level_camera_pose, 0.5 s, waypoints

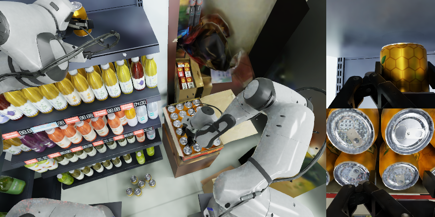R 144 1092 465, -26 96 -8, 30 0 -95, 74. L -296 354 597, 5 50 87, -100 -1 7, 66. Camera 410, 0 84 55, 100 0 0
R536773366474596492530500405074 L426589399505550587400499507066

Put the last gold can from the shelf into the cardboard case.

R537754365475596492529500404074 L431588364504550587400500505026
